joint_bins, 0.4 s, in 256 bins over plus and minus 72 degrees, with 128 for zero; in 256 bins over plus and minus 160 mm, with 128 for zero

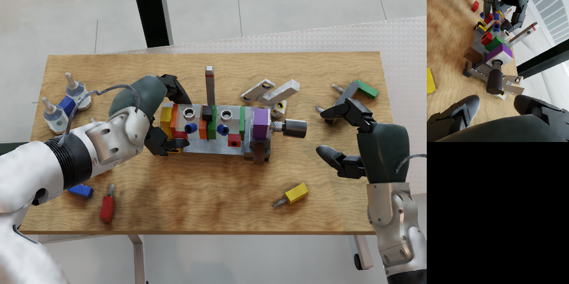R joints -9 -30 5 -1 -23 -7 -16, 341 -140 178, 48 79 -39, 68 -5 73, 42, tips -28 53 125, -26 102 122, -53 37 50. L joints -93 52 -109 5 -72 19 31, 365 67 166, -3 -72 -70, 100 -4 1, 53, tips 22 49 121, 24 111 119, 49 35 46. Camera 1 3 803, 46 3 -89, 1 -100 -3

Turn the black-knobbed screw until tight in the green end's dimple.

124 132 132 135 123 126 121 103 128 128 128 128 128 128 128 128 128 128 128 128 128 128 128 128 22 128 128 128 128 128 128 128 128 128
